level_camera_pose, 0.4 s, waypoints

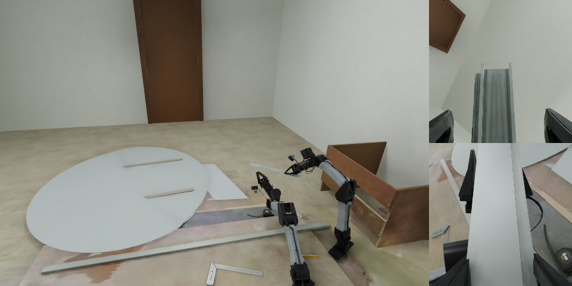R 498 805 1340, -88 46 5, 29 45 84, 44. L 312 838 1377, -53 -66 53, -28 -46 -84, 70. Camera 1242, 0 40 92, 100 0 0
R625701585412546505529545584044 L578709594447434553472454416070

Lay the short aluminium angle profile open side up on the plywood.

R625701585412546505529545584033 L576707599447435555472452417070
